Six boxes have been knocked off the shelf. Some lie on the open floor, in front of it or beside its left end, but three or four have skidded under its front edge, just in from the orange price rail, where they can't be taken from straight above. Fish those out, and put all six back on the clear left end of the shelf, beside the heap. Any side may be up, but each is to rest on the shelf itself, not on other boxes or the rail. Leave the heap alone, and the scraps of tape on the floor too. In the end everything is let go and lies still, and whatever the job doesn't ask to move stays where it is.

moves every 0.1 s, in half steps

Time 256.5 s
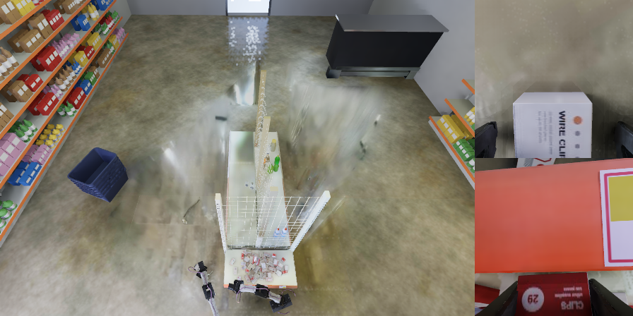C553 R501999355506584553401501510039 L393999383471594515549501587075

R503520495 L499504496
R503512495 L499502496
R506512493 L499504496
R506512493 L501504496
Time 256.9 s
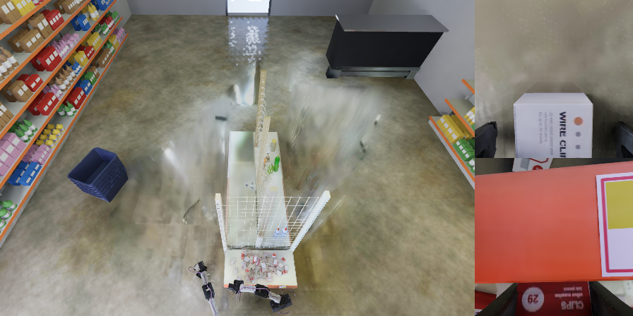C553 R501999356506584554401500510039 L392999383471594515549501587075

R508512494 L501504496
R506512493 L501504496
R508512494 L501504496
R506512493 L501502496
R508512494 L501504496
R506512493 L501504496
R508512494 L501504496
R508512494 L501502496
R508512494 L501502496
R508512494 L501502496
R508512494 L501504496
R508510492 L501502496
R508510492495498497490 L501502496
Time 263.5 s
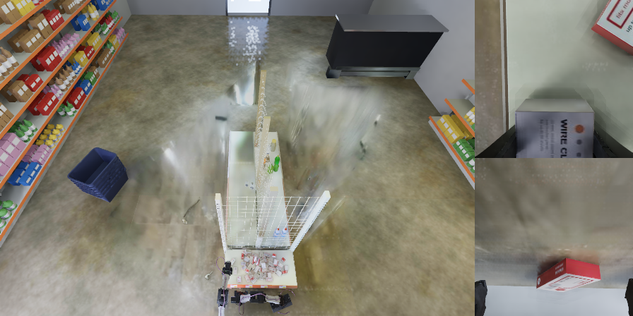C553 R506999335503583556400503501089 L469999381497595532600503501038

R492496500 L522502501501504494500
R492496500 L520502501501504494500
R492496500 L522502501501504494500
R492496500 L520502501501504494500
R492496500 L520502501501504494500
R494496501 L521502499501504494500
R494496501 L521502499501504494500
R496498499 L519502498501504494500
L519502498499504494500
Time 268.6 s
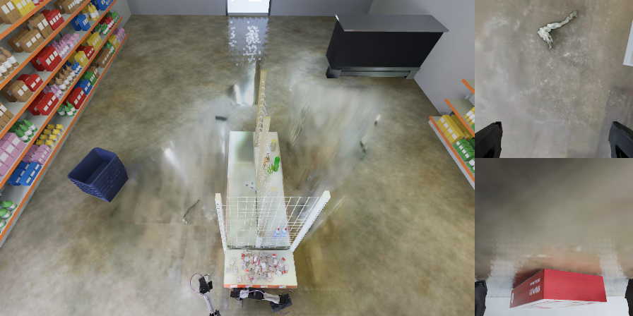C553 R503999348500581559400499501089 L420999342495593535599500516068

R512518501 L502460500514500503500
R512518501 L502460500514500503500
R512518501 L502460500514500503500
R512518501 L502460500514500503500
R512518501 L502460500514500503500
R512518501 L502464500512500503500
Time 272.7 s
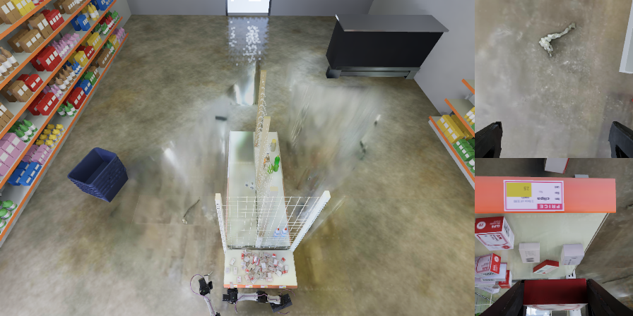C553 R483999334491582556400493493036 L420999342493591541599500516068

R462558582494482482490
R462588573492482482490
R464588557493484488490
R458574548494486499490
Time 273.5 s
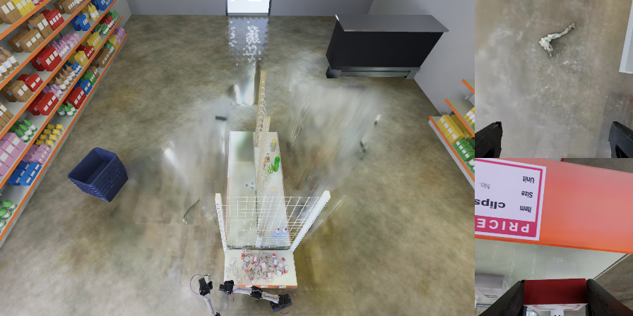C553 R474999353494584554401502485036 L420999342493591541599500516068

R490534498495496503490
R497536497
R497532497
R499534498
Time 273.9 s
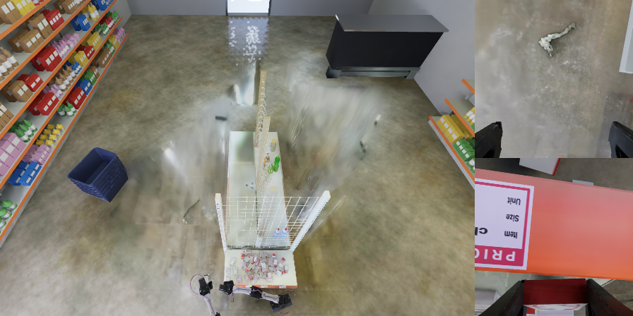C553 R473999353492584553401501484036 L420999342493591541599500516068

R500528498
R502522499
R503518497
R505518495
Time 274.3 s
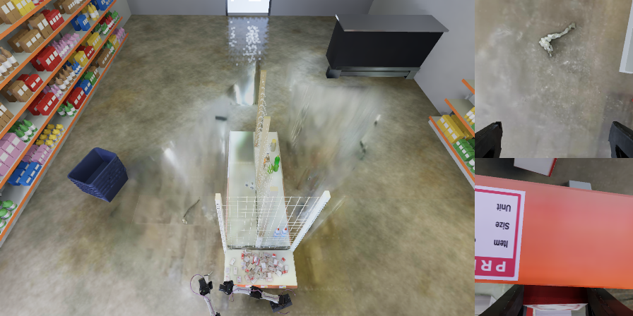C553 R472999354491584554401500484036 L420999342493591541599500516068

R505518497
R507518497
R507518496
R507518496
R507518496495498497490
R507518496495498497490
R507518496495498495490
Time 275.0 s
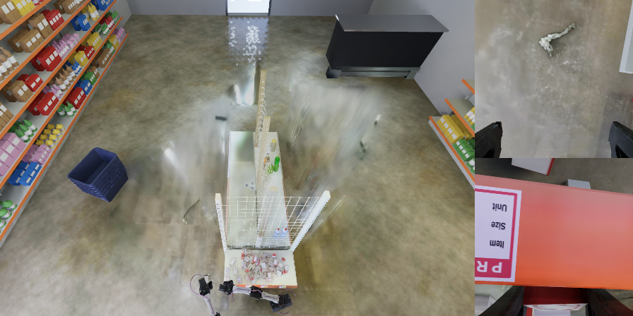C553 R472999354491584554401499484036 L420999342493591541599500516068

R509518496495498495490
R510518494495498495490
R510518494495498495490
R510518494495498495490
R510518494495498495490
R510518494495498495490
R510516494495498495490
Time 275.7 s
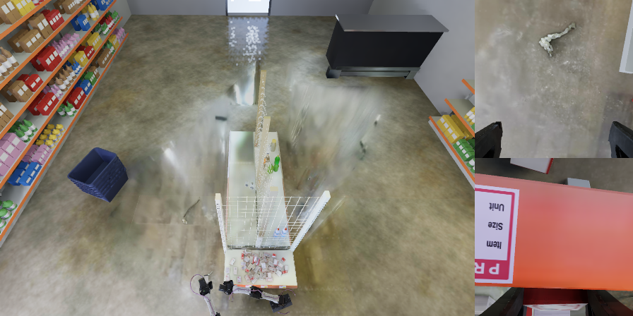C553 R472999354490583555401499484036 L420999342493591541599500516068

R510516494493498494490
R510514494493498494490
R510514494493498494490
R510514494493498494518
R510514494493498494518
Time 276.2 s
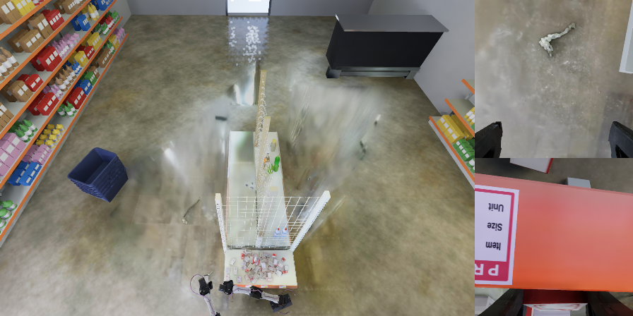C553 R472999354491583555401500484044 L420999342493591541599500516068

R510514494493500494517
R508512494495500497500
R508512494495500497500
R508512494495500497500
R509488490495500497500
R508462485495500497500
R511442470495502497500
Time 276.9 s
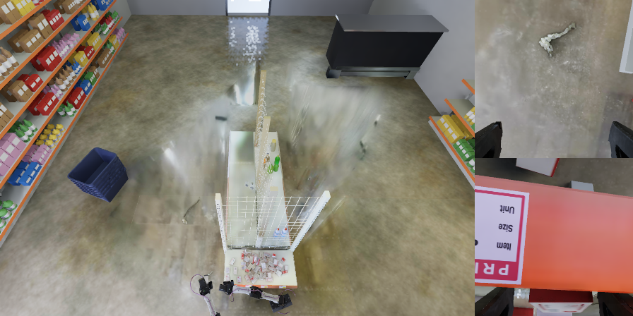C553 R473999354492584554401501484053 L420999342493591541599500516068

R510422457
R507442436501508502500
R505464411505512505500
R506494395506514508500
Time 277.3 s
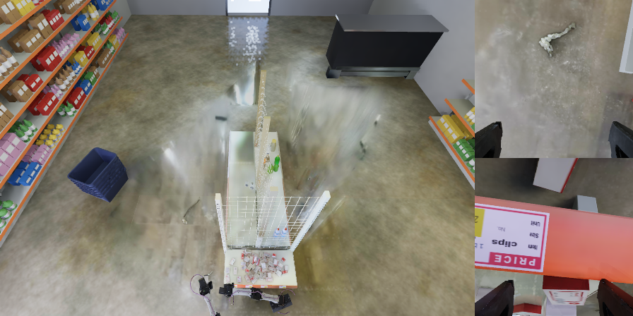C553 R475999347496586551401504486053 L420999342493591541599500516068

R509514393508518508500
R509550428510522509512
R502572464512524509512
R500598492513524507514
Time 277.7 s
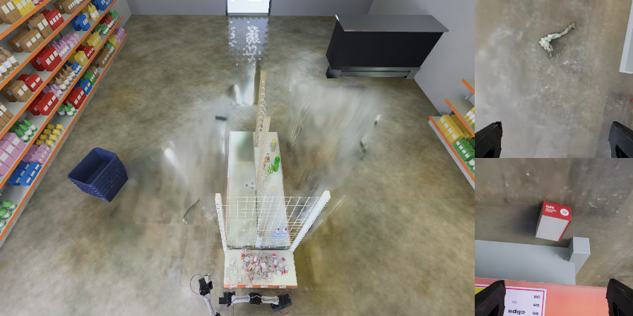C553 R477999330499586552401505491067 L420999342493591541599500516068

R498608510513522507508
R492588517512518509506
R484564523511512513500
R478534532511508515500
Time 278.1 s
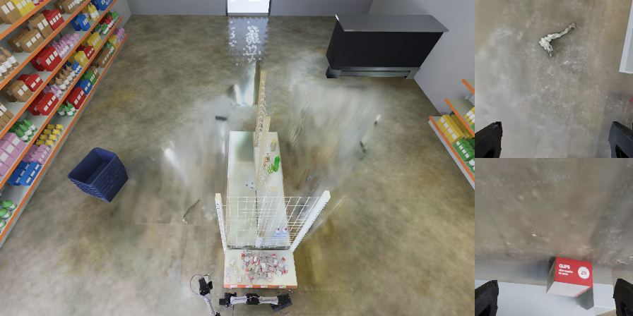C553 R480999330506585553400508498074 L420999342493591541599500516068

R476516542510506517500
R479500536509506512500
R484494525510504511500
R482488514508500508500
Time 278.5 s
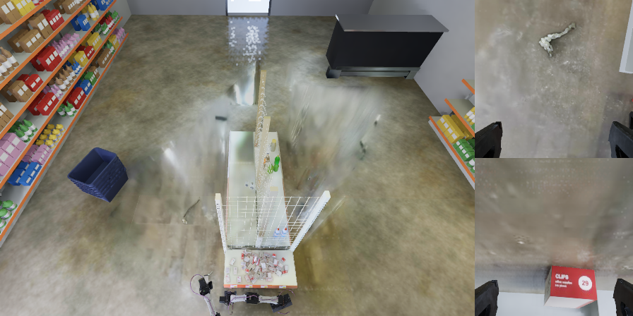C553 R479999334504585553400504501074 L420999342493591541599500516068

R482484508508500508500
R486484507509500506500
R488484507509500506500
R488484507509500506500
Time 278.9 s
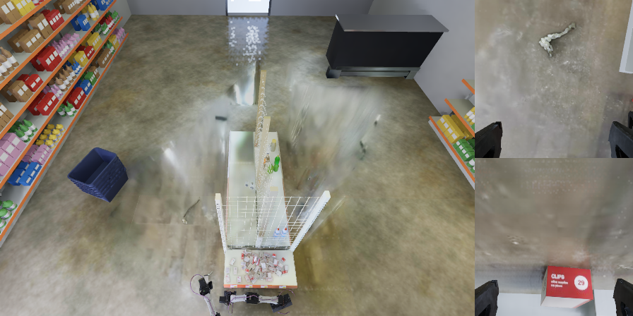C553 R478999334504585553400504501074 L420999342493591541599500516068

R488484505509500504500
R486482505509500504500
R486480507509500506500
R486480507509500506500
R488480507509500504500
R486480505509500504500
R486480507509500506500
R486480507509500506500
R488480507509500504500
R488480507509500504500
R486480505509500504500
R486480507509500506500
R488480507509500506500
R488480507509500504500
R488480505509500504500
R486478505509500504500
R486478507509500504500
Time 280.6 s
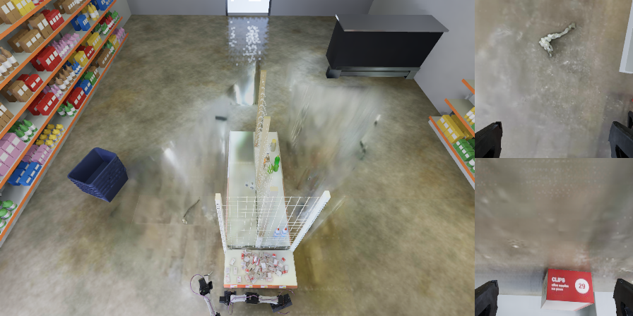C553 R478999334504585553400504501074 L420999342493591541599500516068

R486478507509500506500
R488478505509500506500
R488480505509500504500
R488480505509500504500
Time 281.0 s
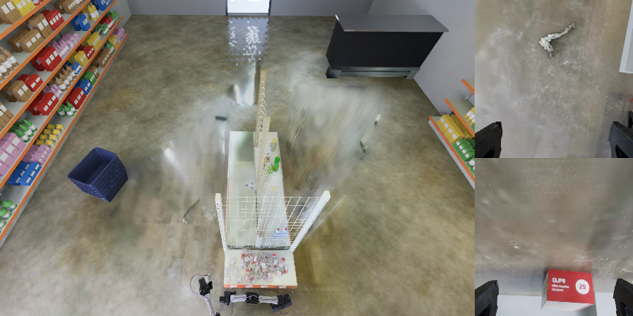C553 R479999334504585553400504501074 L420999342493591541599500516068

R486478507509500506500
R486478507509500506500
R486478507509500506500
R486478507509500506500
R486478507509500506500
R486478505507500506500
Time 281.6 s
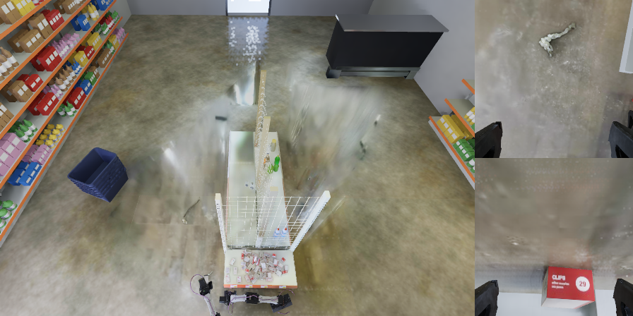C553 R479999335504584555400504501074 L420999342493591541599500516068

R487480503505500505500
R487482501503500505500
R487484501
R488484499
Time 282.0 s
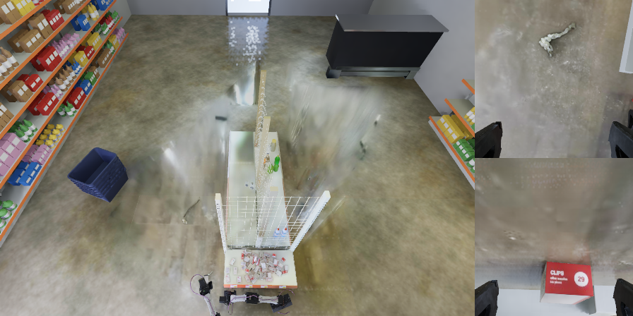C553 R478999336503583556400503501074 L420999342493591541599500516068

R490486500
R490486500
R492488500
R492488500
R492488498
R492488498
R492488498
R492488500
R492488500
R494490501
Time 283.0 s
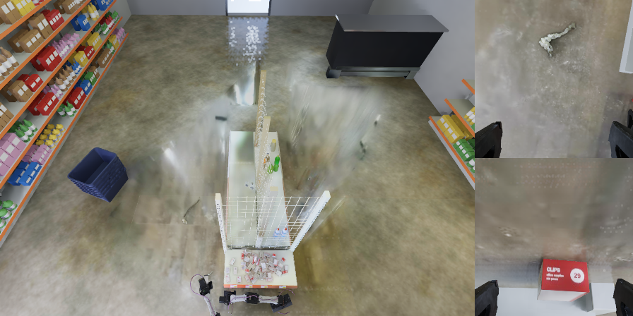C553 R477999336503583556400502501074 L420999342493591541599500516068

R496490499
R496492499
R496492499
R496492499
R496492499
R496492499
R496492501
R496492501
R496492499
R498492500
R498494500
R498494500
R497504512
R494516525
